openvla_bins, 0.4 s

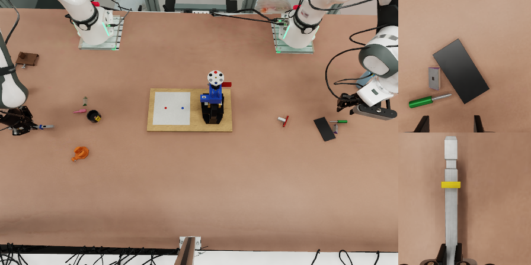R -729 -26 948, 1 31 95, -4 -95 31, 12. L 600 -91 880, -1 32 95, -97 -25 7, 50. Camera 936, 0 -32 -95

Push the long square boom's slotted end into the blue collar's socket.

128 128 128 128 127 129 0 128 128 128 128 128 128 144
